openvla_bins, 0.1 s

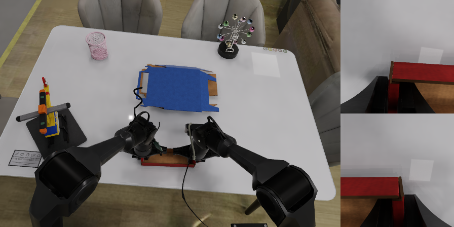R 84 167 835, -8 50 86, 100 6 6, 9. L -100 155 827, -11 50 86, 99 6 8, 9. Camera 814, 9 -51 -86

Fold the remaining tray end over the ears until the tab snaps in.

128 128 128 128 128 128 9 128 128 128 128 128 128 9
